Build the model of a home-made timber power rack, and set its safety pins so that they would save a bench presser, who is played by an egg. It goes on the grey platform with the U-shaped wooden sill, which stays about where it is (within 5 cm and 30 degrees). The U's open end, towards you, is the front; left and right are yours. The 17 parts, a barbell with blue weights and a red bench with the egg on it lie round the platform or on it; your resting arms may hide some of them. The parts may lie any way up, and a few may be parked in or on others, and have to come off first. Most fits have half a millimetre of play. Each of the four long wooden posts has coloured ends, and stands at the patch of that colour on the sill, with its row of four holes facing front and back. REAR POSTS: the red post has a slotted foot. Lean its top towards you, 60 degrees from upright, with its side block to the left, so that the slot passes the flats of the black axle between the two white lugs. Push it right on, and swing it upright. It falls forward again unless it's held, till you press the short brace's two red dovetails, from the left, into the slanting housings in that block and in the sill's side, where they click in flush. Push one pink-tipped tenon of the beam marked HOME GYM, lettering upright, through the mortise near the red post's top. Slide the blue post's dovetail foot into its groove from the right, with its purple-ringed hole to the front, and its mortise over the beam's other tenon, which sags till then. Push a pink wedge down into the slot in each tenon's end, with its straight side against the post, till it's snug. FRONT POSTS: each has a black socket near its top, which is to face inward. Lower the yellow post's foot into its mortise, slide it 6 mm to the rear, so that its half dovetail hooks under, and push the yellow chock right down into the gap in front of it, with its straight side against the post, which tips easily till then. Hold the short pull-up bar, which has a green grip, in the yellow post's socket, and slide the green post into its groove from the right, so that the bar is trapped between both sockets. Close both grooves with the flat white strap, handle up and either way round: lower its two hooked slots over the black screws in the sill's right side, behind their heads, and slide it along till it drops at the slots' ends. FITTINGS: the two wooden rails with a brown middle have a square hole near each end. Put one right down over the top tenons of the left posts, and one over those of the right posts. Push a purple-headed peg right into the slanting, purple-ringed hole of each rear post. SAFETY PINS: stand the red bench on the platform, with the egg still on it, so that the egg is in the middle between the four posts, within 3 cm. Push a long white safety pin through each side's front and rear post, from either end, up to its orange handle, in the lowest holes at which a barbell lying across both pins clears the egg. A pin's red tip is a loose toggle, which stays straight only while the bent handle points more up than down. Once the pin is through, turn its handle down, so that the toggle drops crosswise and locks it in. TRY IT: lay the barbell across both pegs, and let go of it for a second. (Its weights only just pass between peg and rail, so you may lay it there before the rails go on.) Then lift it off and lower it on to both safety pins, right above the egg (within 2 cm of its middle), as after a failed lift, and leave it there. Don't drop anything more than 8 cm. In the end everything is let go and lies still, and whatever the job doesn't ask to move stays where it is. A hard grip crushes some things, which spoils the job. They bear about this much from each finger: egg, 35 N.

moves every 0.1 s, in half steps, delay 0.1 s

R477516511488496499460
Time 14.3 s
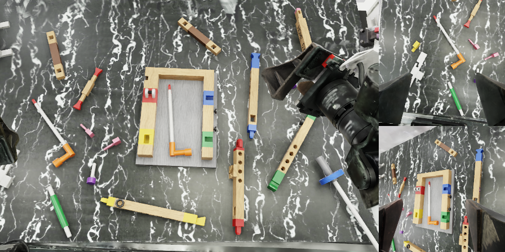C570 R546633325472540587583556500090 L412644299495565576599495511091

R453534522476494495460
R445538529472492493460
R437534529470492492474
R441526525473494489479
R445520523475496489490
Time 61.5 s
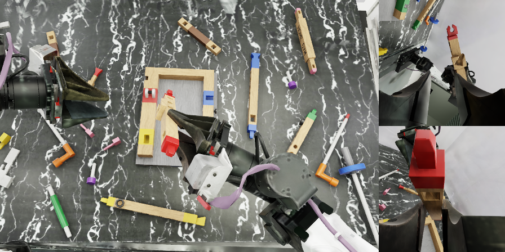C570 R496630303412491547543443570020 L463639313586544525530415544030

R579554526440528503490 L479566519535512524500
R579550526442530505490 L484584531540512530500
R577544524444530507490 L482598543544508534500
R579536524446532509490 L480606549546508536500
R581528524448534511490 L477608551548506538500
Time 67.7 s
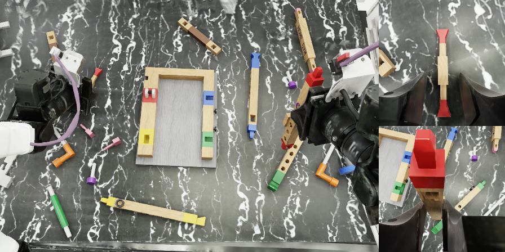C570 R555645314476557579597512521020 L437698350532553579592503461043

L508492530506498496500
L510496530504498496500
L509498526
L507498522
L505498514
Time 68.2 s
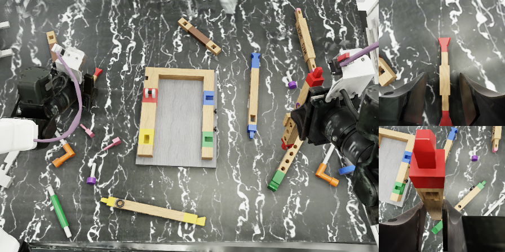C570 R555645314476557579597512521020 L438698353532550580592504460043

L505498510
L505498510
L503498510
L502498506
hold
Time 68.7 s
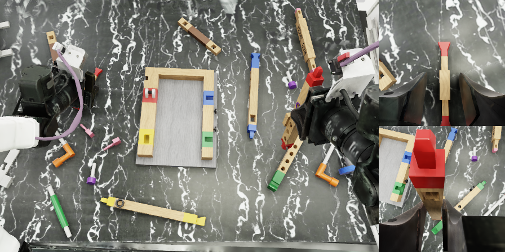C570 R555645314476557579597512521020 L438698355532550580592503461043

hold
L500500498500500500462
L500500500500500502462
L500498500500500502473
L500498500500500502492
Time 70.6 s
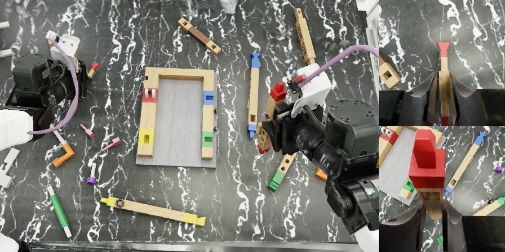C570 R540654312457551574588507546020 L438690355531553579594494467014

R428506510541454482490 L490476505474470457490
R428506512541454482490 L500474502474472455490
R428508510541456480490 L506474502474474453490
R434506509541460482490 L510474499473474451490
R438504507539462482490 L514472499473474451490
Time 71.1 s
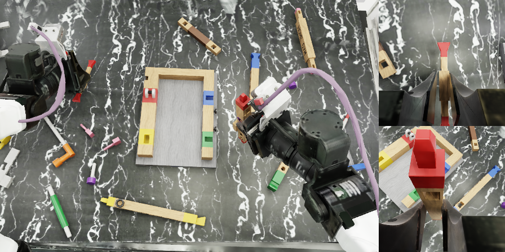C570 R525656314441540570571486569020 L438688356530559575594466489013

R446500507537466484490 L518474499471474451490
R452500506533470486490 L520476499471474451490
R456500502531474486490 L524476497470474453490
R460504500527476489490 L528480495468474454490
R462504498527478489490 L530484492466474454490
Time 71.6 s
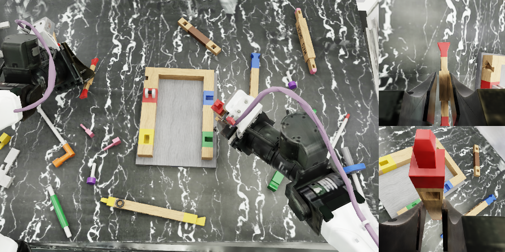C570 R518656316433533566559471575020 L442685355533563570584447509013

R462506498525478489490 L532486492466476454490
R462508496525478489490 L532490492464476454490
R462508496525478489490 L534494490464476456490
R462508494525478489490 L538500490462476456490
R462508494525480489490 L539502488460476456490
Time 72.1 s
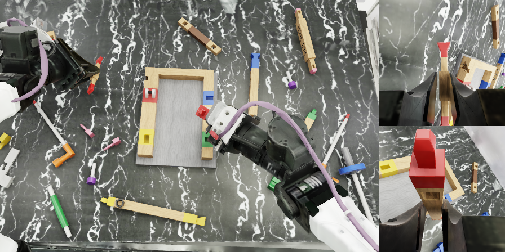C570 R511656316427529562549459577020 L446682355537567564566432533013

R460508492526480491490 L543504488458476456490
R460508492526480491490 L544502490458476458490
R460508492526480491490 L544502490458474458490
R460508492526480491490 L544504490458474460490
R459508490526480491490 L543508488456474460490
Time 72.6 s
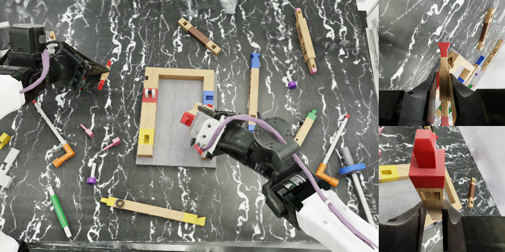C570 R504657317422525557539447576020 L453681353543571555543430557013

R459508490526480491490 L544510490456474462490
R457508488528478491490 L544514490456474462490
R453510488530478490490 L544516492456472462490
R449510487532476492490 L540526494456472464490
R445510485532476492490 L538534496458470464490
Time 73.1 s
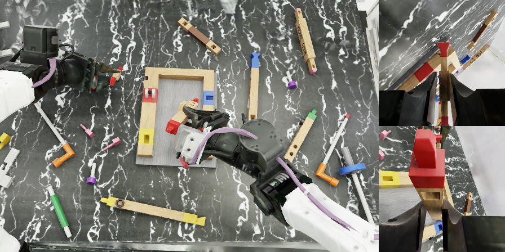C570 R496660316416522550527436572020 L460683352548575546520440577013

R447508485532476494490 L528526499469478474490
R451506484532478494490 L520516499479486481490
R457502486528482497490 L512504499491494486490
R461498488526484499490 L508500500495498490490
R465496488524486499490 L508502500498500492490
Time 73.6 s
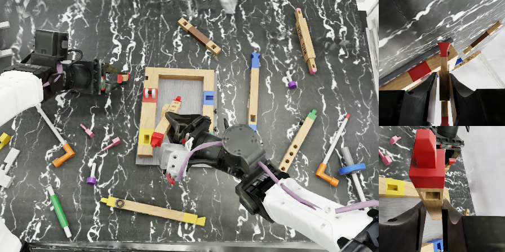C570 R488664314412519543516427566020 L462686352550576542506449586013

R469496490522486499490 L508502500498502492490
R471496489520486499490 L506502500500502494490
R471496489518488499490 L504504500
R469498490518488499490
R467498490518488501490
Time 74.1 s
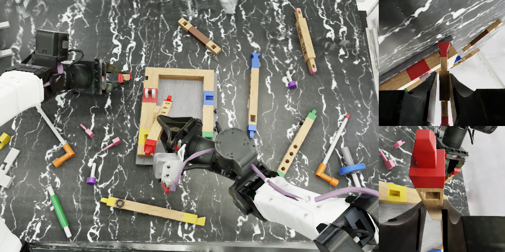C570 R484666313409518539511422562020 L464686352552574541505449586013

R468498492518488501490 L498504498
R468496494518488501490 L498504498
R466494494518486501490 L498504498
R464492496518486503490 L498504498
R466494498518486503490 L498504496
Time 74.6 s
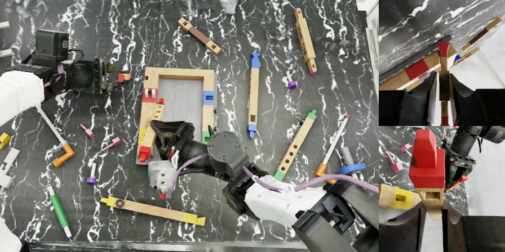C570 R480670312407517534506419559020 L464686352553574542505448586013

R470496498516488503490 L498504498
R474496497516490503490 L498504498
R478488497514492503490 L498504498
R480486501512494503490 L498504498
R482488507510494503490 L498504498
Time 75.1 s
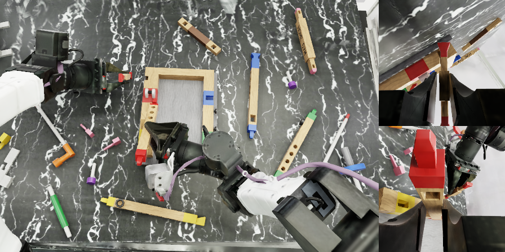C570 R477673312406516531504417556020 L464686352553574542505449586013

R485490511510494503490 L498504498
R488494509510496501490 L498504498
R490492503508496502490 L498502498
R492486502508498502490
R492484502508498502490
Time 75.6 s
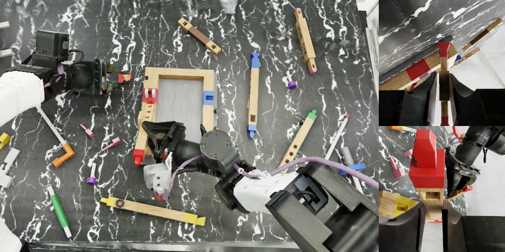C570 R476674312405515529504416555020 L464687352553574541505449586013

R492486502508498502490
R492486502506498502490
R494488502506498502490
R496492500
R498496500
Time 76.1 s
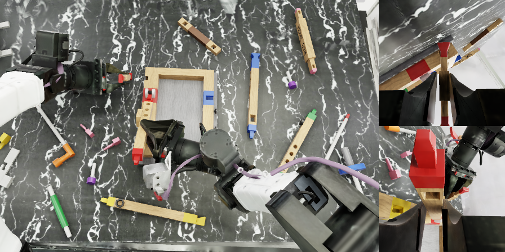C570 R475672313405513529504415552020 L464687352553574541505449586013

hold
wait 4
R500502504
R500504508500500498490
R501506512
R503512514500498496490
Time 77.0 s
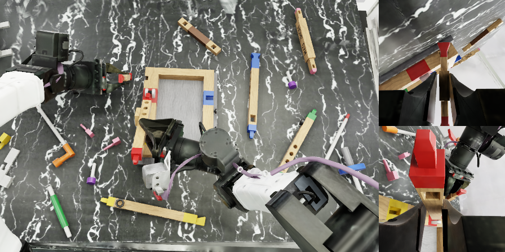C570 R474671313405512528504414551020 L464687352552574541505449586013

R505518516498498494490
R507522518498498494490
R507520512496500494490
R506522508494500494490
R508524506494502492490
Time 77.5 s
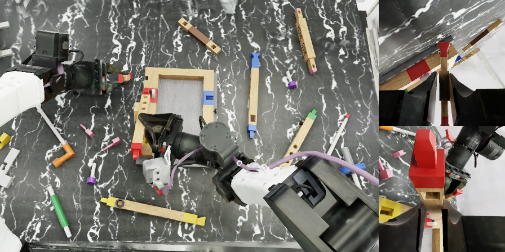C570 R474671316405512527503413549020 L464687352552575541505449586013

R510526509494504492490
R510524509494506492490
R510524507492506492490
R510522507492504494490
R510522507492504494490
R510522507492504494490
R510522505492504494490
R508522506492504494490
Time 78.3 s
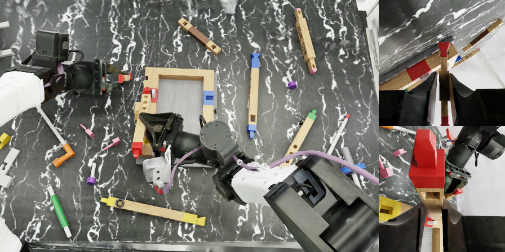C570 R475671317405512527503413549020 L464687352552575541505449586013

R508522504494504494490
R508522504494504494490
R508522504494504494490
R506522502492504494490
R506520502492504494490
R506520502492504494490
R506520502492504494490
R506520502492504496490
R506520502492504496490
R506520502492504496490
R506520502492504496490
R506518502494504496490
R506516502494504496490
R506516502494502496490
R506516502494502496490
R506514502494502496490
R506514502494502496490
R506514500494502496490
R506514502494502496490
R506514500494502496490
R506514502494502496490
R506514502494502496490
R504508492494502498490
R499502482
R501502476494502496490
R500502470492500496490
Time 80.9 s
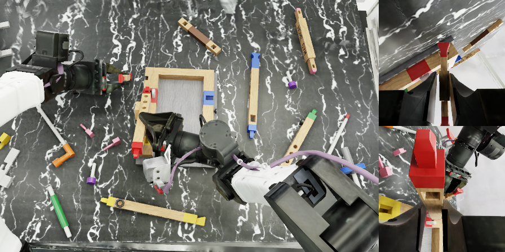C570 R475671317405514529502413549020 L464687352552575541505449586014

R502500464492498496490
R502500458492496498490
R498494460496494500490
R494486466500492504490
R493474472504492506490
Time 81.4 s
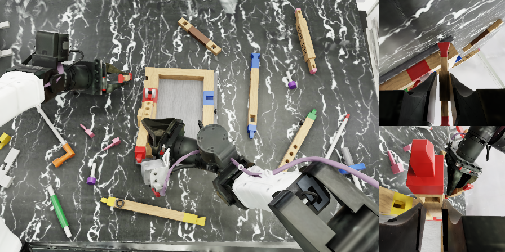C570 R476675315407520530500416554020 L464687352552575541505449586014

R493476478504492506490
R495480484504492506490
R495480484504492506490
R495480484504492506490
R495480484504492506490
R493480484504490508490
R493480484504492506490
R495480484504492506490
R495480484504492506490
R495480486504492506490
R493482488504492506490
R492482490506494506490
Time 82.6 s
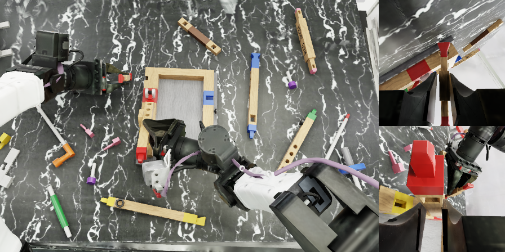C570 R477675314406519530500416555020 L464687352552575541505449586014

R492482490506494506490
R490482493506494506490
R490482495506494504490
R490484495504494504490
R492484496504496504490
R492484496506496504490
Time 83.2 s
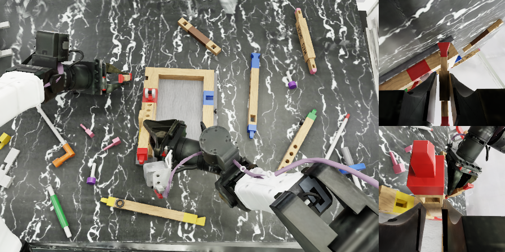C570 R477675313406519529500416555020 L464687352552575541505449586014

R494484500506498504490
R496486502506498504490
R496486504506500502490
R498486506506502502490
R498488508506502502490
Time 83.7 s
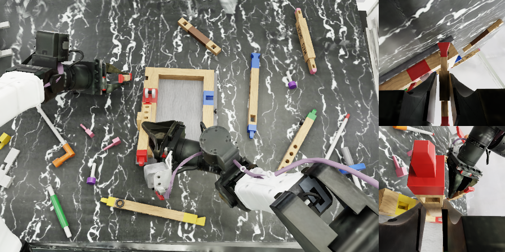C570 R476674312405518526500417556020 L464687352552575541505449586014

R498488508506502502490
R498488508506502502490
R498488508506502502490
R498488508506502502490
R498488508506502502490
R498488508506502502490
R496492504504502500490
R496494498
R494488502504508500490
R492482506506512500490
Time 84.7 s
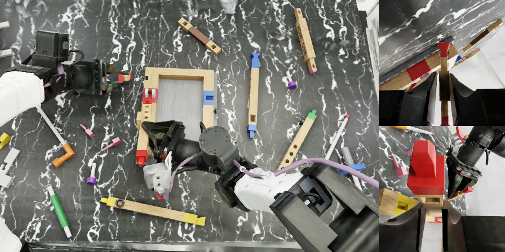C570 R476674312405518527499416554020 L464687352552575541505449586014

R494482508506512500490
R499486510504510500490
R503492510502506498490
R503496510
R500496508
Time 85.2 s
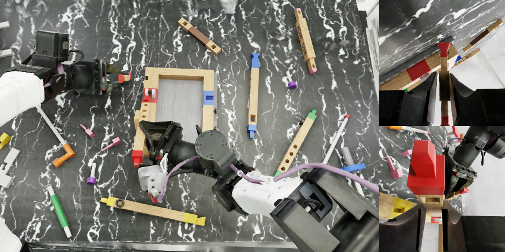C570 R475673312407518531501415552020 L464687352552575541505449586014

R500496506
R502498506
hold
hold
hold
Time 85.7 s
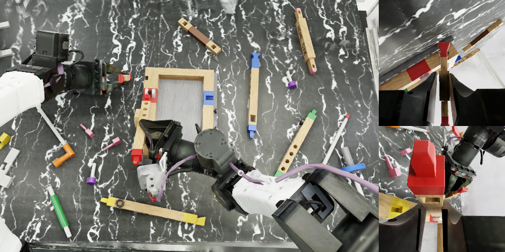C570 R475672313407518532501415552020 L464687352552575541505449586014

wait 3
R502498502500502500490
R504500504498504500490
R504500504
R504500504
hold
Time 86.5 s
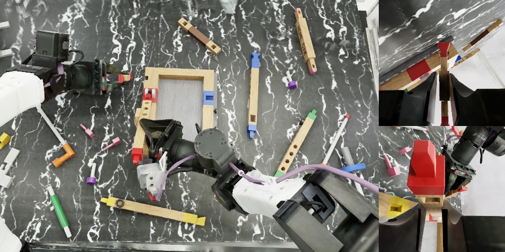C570 R475672313407518533501415552020 L464687352552575541505449586014

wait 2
R502502504
R502504508500500500490
R503506512
R503508516
R503514516
R501520514
R500526508
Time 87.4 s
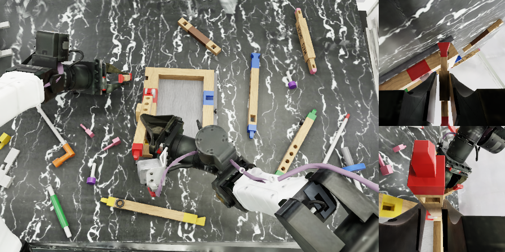C570 R476670316408517535503414551020 L464687352552575541505449586014

R500530504496496496490
R502534504496498496490
R502534506496498494490
R502534504496498496490
R502532504496498496490
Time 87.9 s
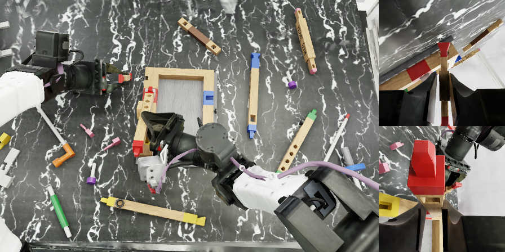C570 R476670317408517535504414551020 L464687352552575541505449586014

R502534500496498496490
R500532500496498496490
R500530500496498496490
R500530500496498496490
R500526500
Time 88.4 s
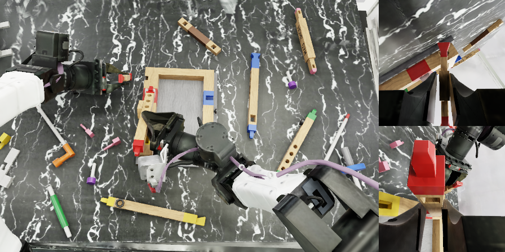C570 R476671318408517535503413550020 L464687352552575541505449586014

R502526498494498496490
R504524498494500496490
R506516498494500496490
R506516498494502496490
R506516498494502496490
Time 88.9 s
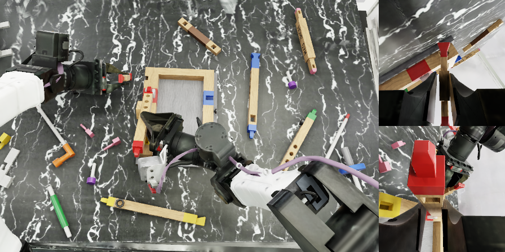C570 R475672318408517534502413550020 L464687352552575541505449586014

R506516498494502496490
R506514498494502496490
R506514498494502496490
R506514498494502496490
R506514498494502496490
R506514498494502496490
R504514498494500496490
R504514498494500496490
R502508494496500498490
R499502490
R499500480
R499498472
R499498472
R499496472496500498490
R497492474
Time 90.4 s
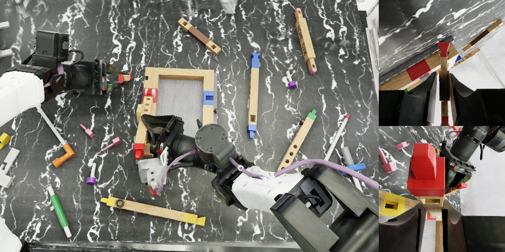C570 R476675315408521533500416554020 L464687352552575541505449586014

R493472476502498506490
R495472480504498506490
R493472482504498506490
R491474484506498506490
R492476490506498506490
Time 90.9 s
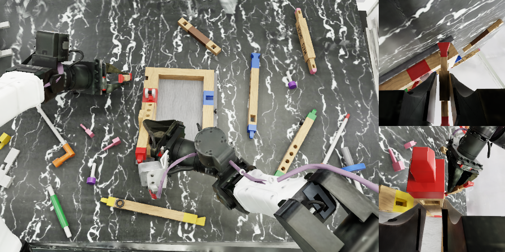C570 R477675314409523534500417555020 L464687352552575541505449586014

R492478496506496506490
R492478496506496506490
R492478494506496506490
R490478495508496506490
R490478495508496506490
R490478495506496506490
R490478495506496506490
R490478495506496506490
R490480495506496506490
R492480496506496506490
R494480498506498506490
R494480498506498506490
R494480498506498506490
R494480498506498506490
R494482498506498506490
R494482498506498506490
R496484500506498504490
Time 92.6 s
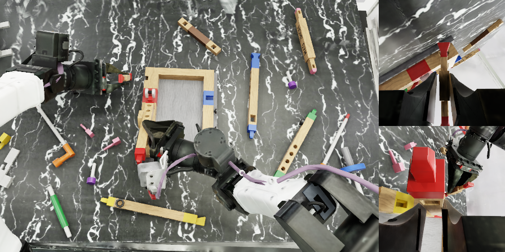C570 R476674313408521533500416555020 L464687352552575541505449586014

R498488502506498504490
R500492502
R500494502
hold
R504502502
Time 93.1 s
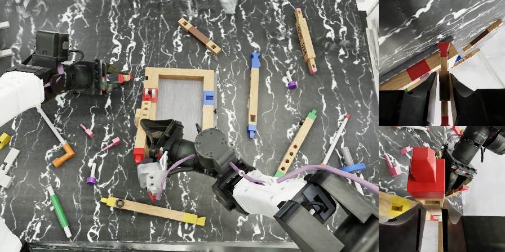C570 R475672313407519533502415553020 L464687352552575541505449586014

R504504502
R502504502
hold
hold
R498500502502504496490
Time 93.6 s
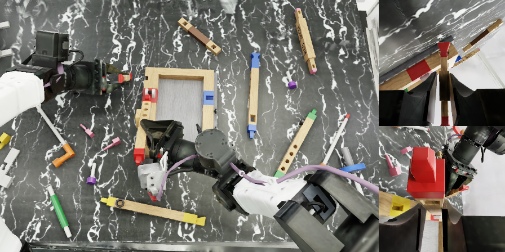C570 R475672313407519532501415553020 L464687352552575541505449586014

R496500502502506494490
R498500504502506494490
R498500506500506496490
R500496508500506498490
R500494508500506498490
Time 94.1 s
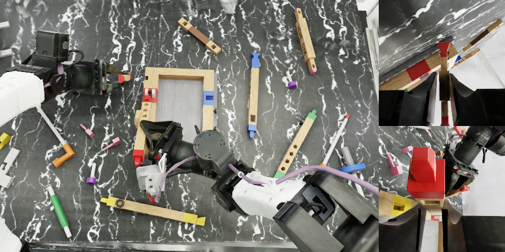C570 R475673313408520533500415552020 L464687352552575541505449586014

R500494508500506498490
R500494506
R498490506
R498490506
R496490504
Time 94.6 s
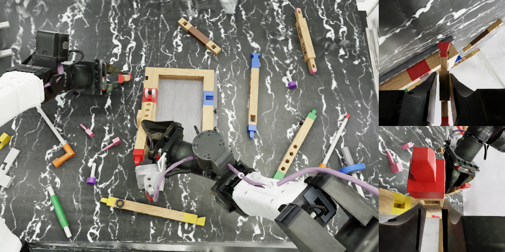C570 R476673313409522535500415553020 L464687352552575541505449586014

R496492502
R496492502
R496494500
R498496500
hold
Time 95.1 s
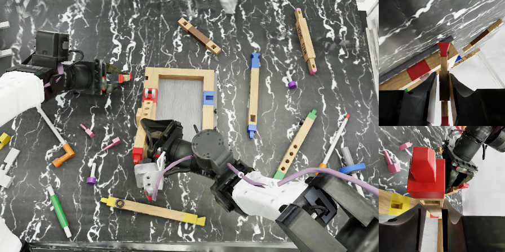C570 R475673314409521536501415552020 L464687352552575541505449586014

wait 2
R500500504
R502502508
R503504512
R501508514
R501514514
R503518516
R503524514
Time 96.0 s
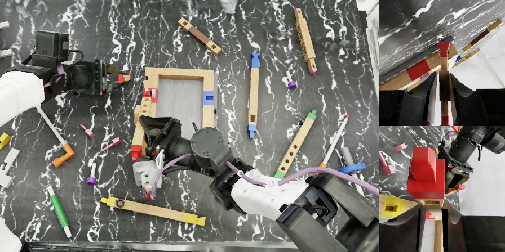C570 R475670315409519536502414551020 L464687352552575541505449586014

R503528510
R504532508
R506532510496500496490
R506530510
R506528508
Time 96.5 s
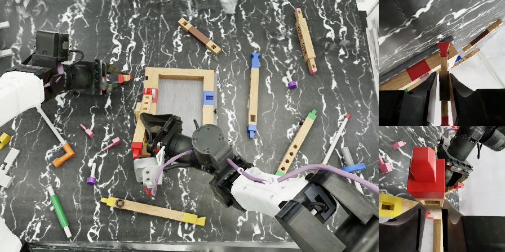C570 R475671316409520537502414551020 L464687352552575541505449586014

R504528506
R504528506
R504528506
R504528506
R504526504
R504518504
R504516502
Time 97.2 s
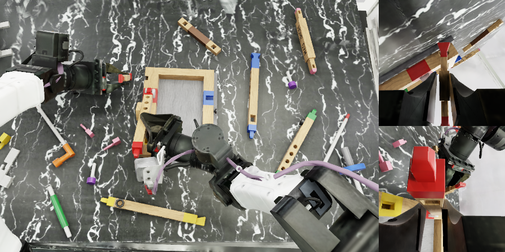C570 R475672317409519536502413550020 L464687352552575541505449586014

R504516500494502496490
R504516498494502496490
R504516498494502496490
R504516498494502496490
R504516498494502496490
R504516498494502496490
R504516498494502496490
R504514498494500496490
R504514498494500496490
R502514498494500496490
R504514498494500496490
R502508494496500498490
R499502490
R499500482
R497498472
R497498472
R500496470494498498490
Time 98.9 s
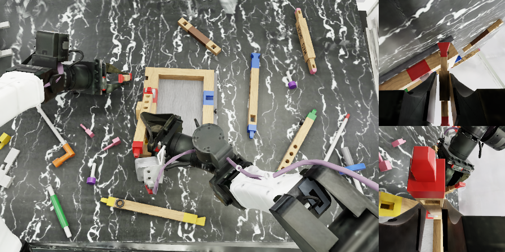C570 R475672317409520537502414550020 L464687352552575541505449586014

R500494466494498500490
R502494462494496500490
R502494464
R499474476504498506490
R499472480504498506490
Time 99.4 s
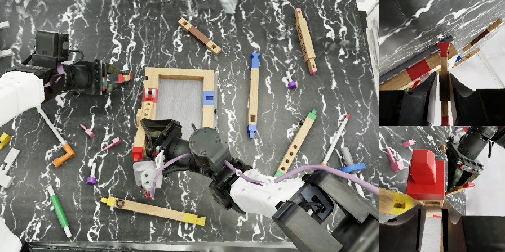C570 R475675314410524536499416555020 L464687352552575541505449586014

R499476486504498506490
R502478492506496506490
R502478494506496506490
R500478492506496506490
R499478490506496506490
R497478490506496506490
R499478490506496506490
R497478490506496508490
R499478490506496506490
R499478490506496506490
R498480492504496506490
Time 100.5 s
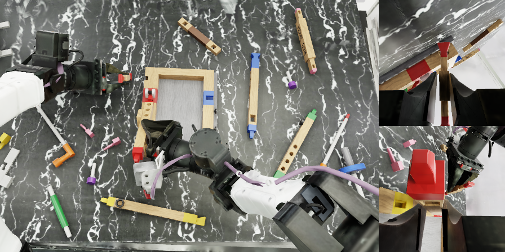C570 R476675314410524536499416555020 L464687352552575541505449586014

R496480494506496506490
R494480498506496506490
R494480498506498506490
R494480500506498506490
R494480502506498506490
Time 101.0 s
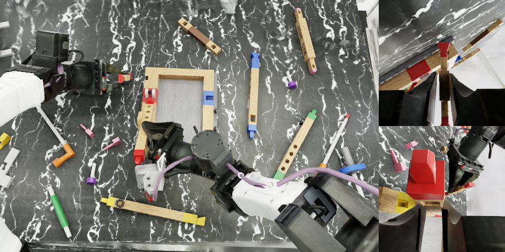C570 R476675313409524535499416555020 L464687352552575541505449586014

R496482504506500504490
R496482504506500504490
R498486504
R498488504
R498492504
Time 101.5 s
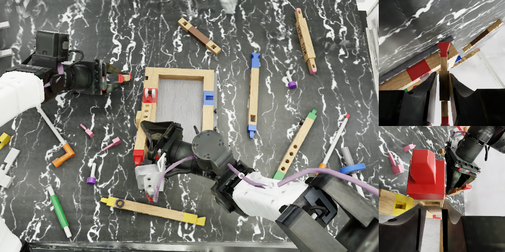C570 R475673313408521534500415553020 L464687352552575541505449586014

R498496504
R500498504
R500498504
R500498504
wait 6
R498498504
R496498504502504498490
R496496504
R496496504
R498498502
